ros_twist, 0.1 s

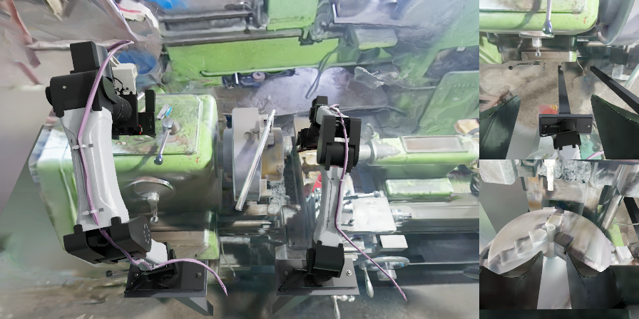R 501 -240 128, 13 2 -99, -99 -3 -13, 28. L 272 255 538, 51 0 -86, 2 -100 1, 87. Camera -154 -3 1089, 53 1 -85, -1 -100 -2

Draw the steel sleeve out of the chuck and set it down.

right_twist: {linear: {x: -0.001, y: 0.004, z: -0.028}, angular: {x: -0.02, y: 0.03, z: -0.07}}
right_gripper: {position: 0.028}
left_twist: {linear: {x: 0.000, y: 0.000, z: 0.000}, angular: {x: 0.00, y: 0.00, z: 0.00}}
left_gripper: {position: 0.087}
